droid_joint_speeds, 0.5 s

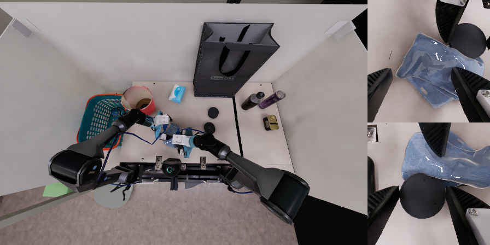R joints 46 87 -43 31 33 -60, 172 -5 44, 4 45 -89, 99 -11 -1, 74. L joints -16 97 -52 -48 52 104, 259 64 45, -6 -60 -80, -100 0 7, 92. Camera 110 -25 690, 28 0 -96, 1 -100 0

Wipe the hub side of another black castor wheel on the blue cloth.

[0.01, -0.01, 0.01, 0.00, -0.01, 0.01, 0.42, 0.00, 0.00, 0.00, 0.00, 0.00, 0.00, 0.01]
